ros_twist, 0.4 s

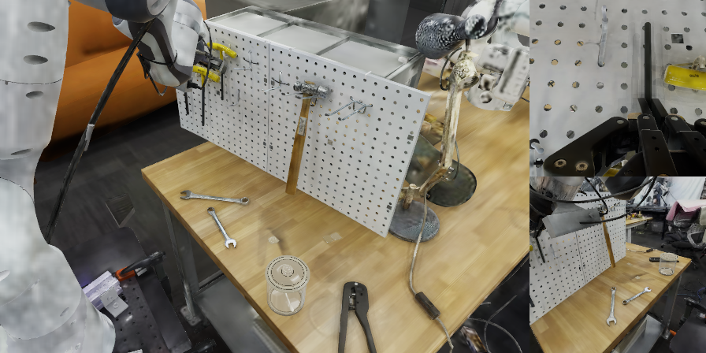R 552 470 302, 73 23 -65, -29 96 0, 7. Camera 114 -449 756, 41 65 -64, 84 -54 0

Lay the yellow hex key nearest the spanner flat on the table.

twist: {linear: {x: -0.004, y: -0.002, z: 0.046}, angular: {x: 0.00, y: 0.00, z: 0.00}}
gripper: {position: 0.000}
